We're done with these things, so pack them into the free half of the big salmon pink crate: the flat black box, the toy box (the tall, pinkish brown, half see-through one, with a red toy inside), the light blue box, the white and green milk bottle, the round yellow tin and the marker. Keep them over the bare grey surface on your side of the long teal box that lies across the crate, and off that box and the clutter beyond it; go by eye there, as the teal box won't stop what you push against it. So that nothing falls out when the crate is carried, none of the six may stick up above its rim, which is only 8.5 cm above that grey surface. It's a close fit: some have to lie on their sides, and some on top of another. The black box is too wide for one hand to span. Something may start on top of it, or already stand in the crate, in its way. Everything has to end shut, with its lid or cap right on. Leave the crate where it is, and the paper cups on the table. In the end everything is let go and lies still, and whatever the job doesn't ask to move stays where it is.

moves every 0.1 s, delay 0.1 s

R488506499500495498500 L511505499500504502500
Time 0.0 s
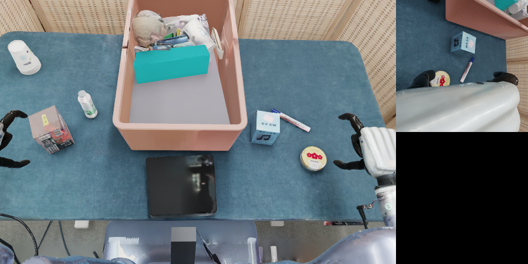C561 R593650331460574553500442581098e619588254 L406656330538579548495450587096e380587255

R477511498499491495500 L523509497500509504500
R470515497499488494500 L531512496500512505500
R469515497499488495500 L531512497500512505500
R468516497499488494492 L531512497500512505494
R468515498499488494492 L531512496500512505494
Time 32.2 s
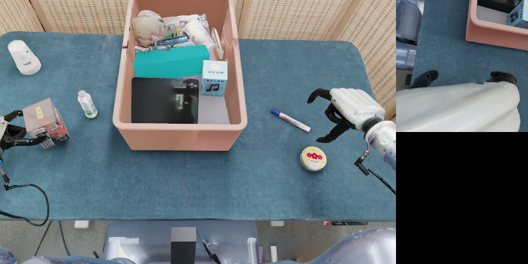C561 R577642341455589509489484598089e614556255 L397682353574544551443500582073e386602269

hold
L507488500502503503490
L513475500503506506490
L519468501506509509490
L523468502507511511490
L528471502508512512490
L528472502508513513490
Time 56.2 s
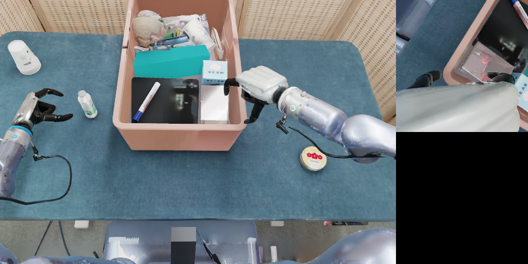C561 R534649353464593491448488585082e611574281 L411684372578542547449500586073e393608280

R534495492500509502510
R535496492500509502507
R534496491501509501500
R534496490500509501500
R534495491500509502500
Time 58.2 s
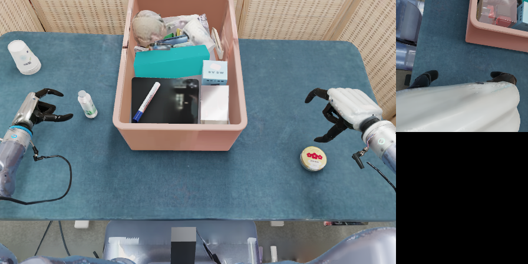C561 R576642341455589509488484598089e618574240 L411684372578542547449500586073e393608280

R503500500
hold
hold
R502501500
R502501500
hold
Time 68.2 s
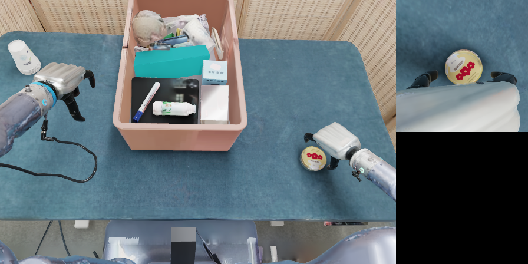C561 R600692342499600500449500586090e603623244 L438649353525597501510496599089e397554284

L466493482504501493500
L471492483504501494500
L474494484504501496500
L481495487503501497500
L488498492
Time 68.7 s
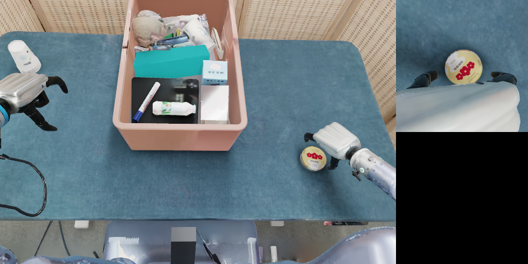C561 R600692342499600500449500586090e603623244 L425645344539592507509489599089e387555264

L491497494502500500500
L492496494502500498500
L490496495
L492497496502500500500
L493497496502500499500
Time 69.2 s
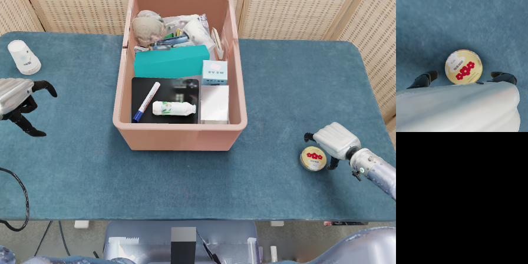C561 R600692342499600500449500586090e603623244 L421644341542590509509486599089e386555258

L494497496
L494497496502501499500
L494496497
L495498498
hold
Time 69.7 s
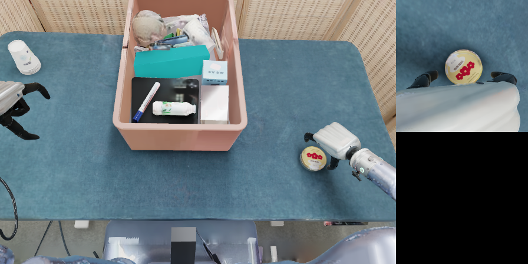C561 R600692342499600500449500586090e603623244 L418643339545589510508484598089e386554255

hold
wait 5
R500511500
R500521500
R498524499
R498521500
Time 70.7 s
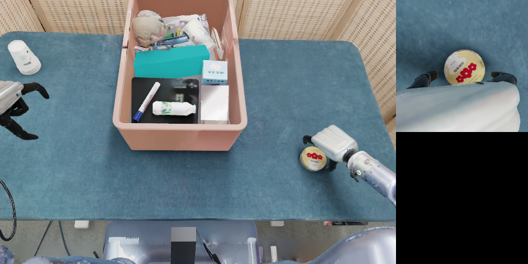C561 R601697342500600500448500586090e601625246 L418643339544589511509484598089e386554255

R499516500
R498512499
R499506500500500500460
R498503500500500500460
R499501500500500500460
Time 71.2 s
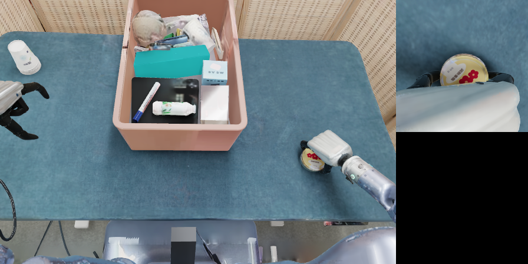C561 R601703342499600500449500586075e599628248 L418643339544589511509484598089e386554255

R500500500500500500460
R500500500500500500460
R500500500500500500460
R500496500
R500492500
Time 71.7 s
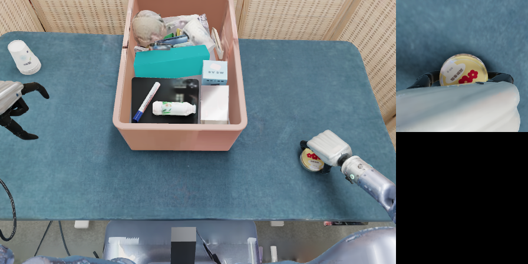C561 R600703342499600500449500586074e599628248 L418643339544589511509484598089e386554255

R501478500
R501467499
R502476500
R501493499
R500501498
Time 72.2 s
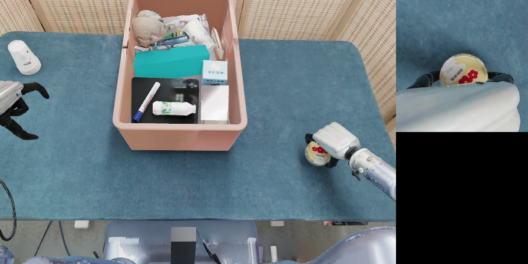C561 R601693343499600500449499586074e603623244 L418643339544589511509484598089e386554255

hold
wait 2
R493488501
R486475504
R473466510501497500490
R465464513501496500490
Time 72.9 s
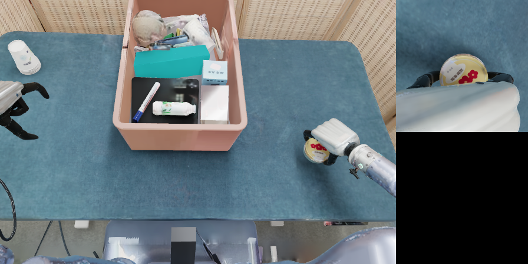C561 R596687344497600499449499586074e606618244 L418643339544589511509484598089e386554255

R459464515501496499490
R458464516501496498490
R457465517501495498490
R458466517502494498490
R465471515503494496490
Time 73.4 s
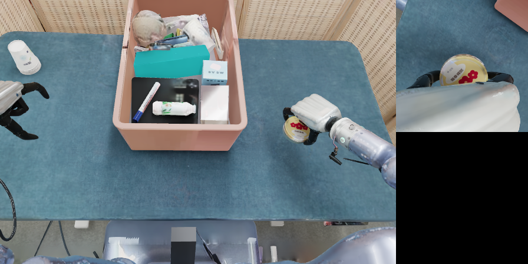C561 R575669351493600498447498585074e616596255 L418643339544589511509484598089e386554255

R469476512501497496490e487427562
R477480511499501497490e482449546
R474480512500499500490
R470484510
R470484510500498500490
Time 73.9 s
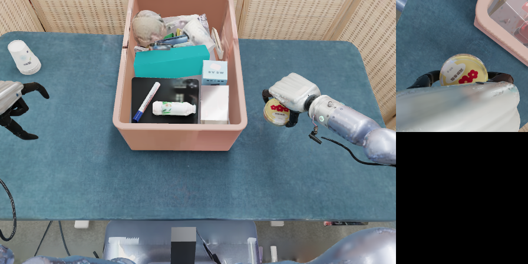C561 R560658357496600500442498582074e612569279 L418643339544589511509484598089e386554255

R468486509
R468488510501498500490
R466490509501497500490
R466492508
R464493508e472489524
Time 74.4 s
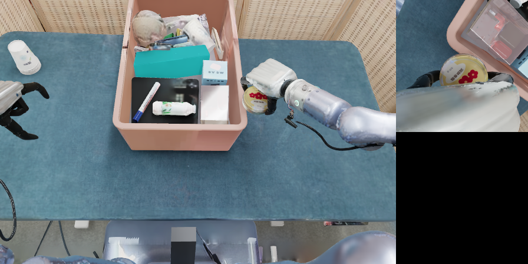C561 R545652361496600500440498580074e602562291 L418643339544589511509484598089e386554255

R464495508500498500490e471490523
R464496508
R465497508500498499490
R465498508
R465499509500498500490
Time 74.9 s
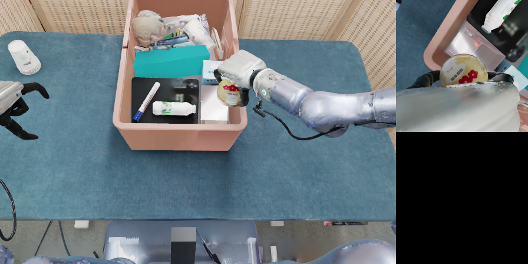C561 R528650365497600499439498579074e588559302 L418643339544589511509484598089e386554255

R465500509500497500490
R465501510
R465503511500498499490
R466503512501498499490
R468505515501497499490
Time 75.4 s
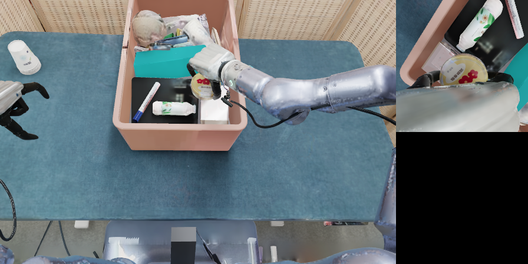C561 R511651370497600499436499577074e574560309 L418643339544589511509484598089e386554255

R470508517500497499490
R475513520500497499490
R478516520500497499490
R488511512
R493514507
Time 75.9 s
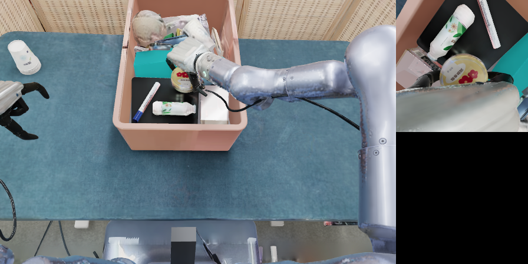C561 R499656379499600500433499574074e563567313 L418643339544589511509484598089e386554255

R496519507
R497521505500499500490
R498512503
R499510501
R498510501
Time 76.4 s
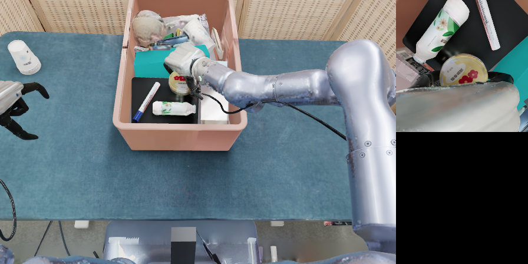C561 R498663381499600500432499573074e561574315 L418643339544589511509484598089e386554255

R499510500
R499508500
R499507500
R499508500
R500507501
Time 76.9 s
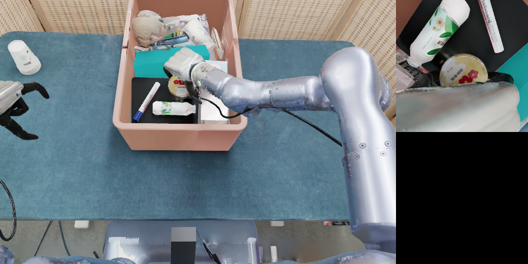C561 R497668381499600500432499573074e561578315 L418643339544589511509484598089e386554255

R500506501
R499503501
hold
hold
hold
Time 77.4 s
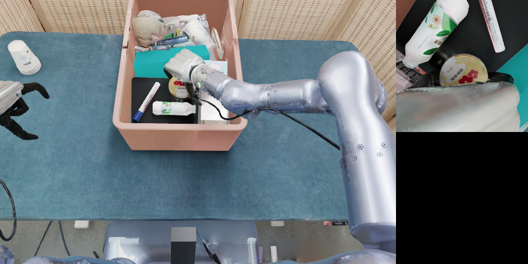C561 R497669382499600501432499574074e561580315 L418643339544589511509484598089e386554255

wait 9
R500501499499499500527
R500501499499499500527
R501500499500500500522
R502497503501501500506
R502498503
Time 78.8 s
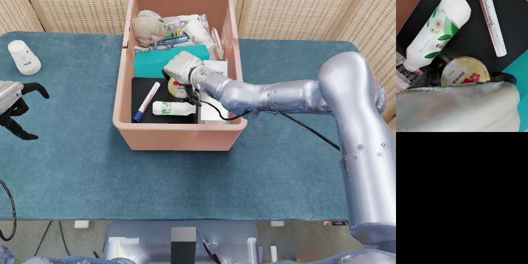C561 R497670381499600499432500573089e561581315 L418643339544589511509484598089e386554255

R501498503
hold
R500498501
R500498500
R500484499
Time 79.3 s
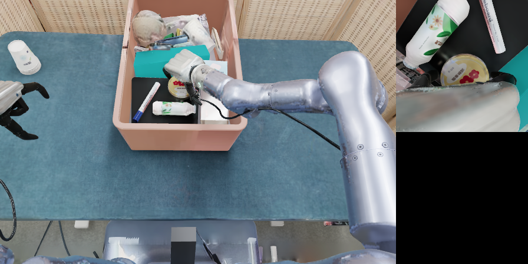C561 R497669382499600500432499573089e561579315 L418643339544589511509484598089e386554255

R501470499
R511460496
R521461490500501501500
R528469488500502502500
R529477488500502502500
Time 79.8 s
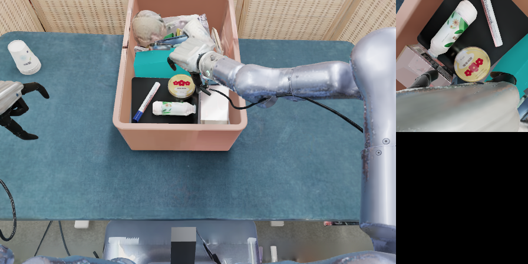C561 R502655379498600499432499573089e566566312 L418643339544589511509484598089e386554255

R528481487500502502500
R527481487500502502500
R528480487500502503500
R528480487499502503500
R528480487
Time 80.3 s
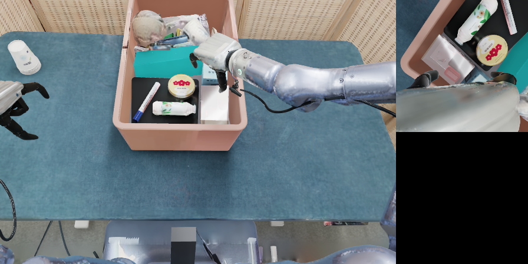C561 R516645372494600499435497576089e581557305 L418643339544589511509484598090e386554255

R527480487500502502500
R527481487
R528482487500502502500
R528481487
R528481487499502502500
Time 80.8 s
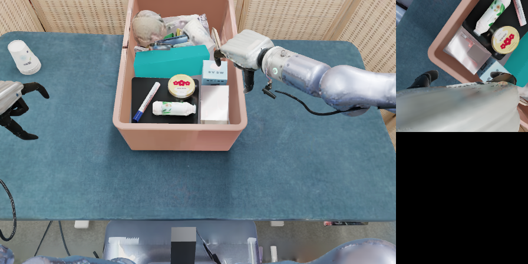C561 R530636366491600499437495577089e593551293 L418643339544589511509484598090e386554255

R528481487
R528482486500501502500
R528482486500502502500
R529482486500502502500
R528481487500502502500
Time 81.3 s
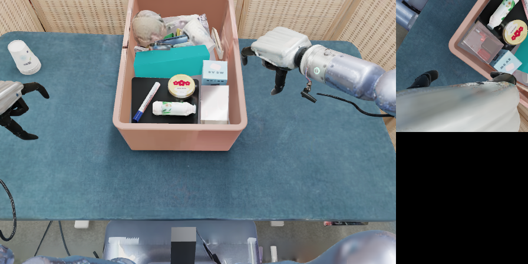C561 R543626359487599498439494579089e603547277 L418643339544589511509484598090e386554255

R528482487
R517489492
R507496498
hold
hold
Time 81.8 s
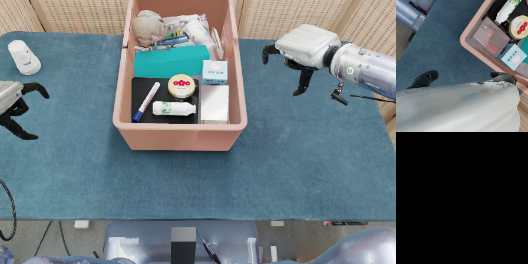C561 R552621355486599498440493580089e608548266 L418643339544589511509484598090e386554255

hold
hold
hold
hold
hold
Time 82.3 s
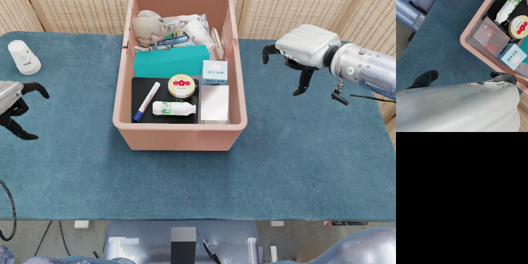C561 R552621355486599498440493580089e608548266 L418643339544589511509484598090e386554255

hold
hold
hold
hold
hold
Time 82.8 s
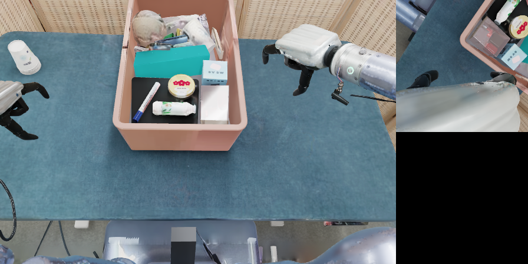C561 R552621355486599498440493580089e608548266 L418643339544589511509484598090e386554255

hold
hold
hold
hold
hold
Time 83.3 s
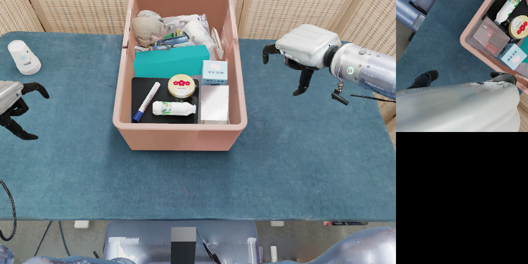C561 R552621355486599498440493580089e608548266 L418643339544589511509484598090e386554255

done
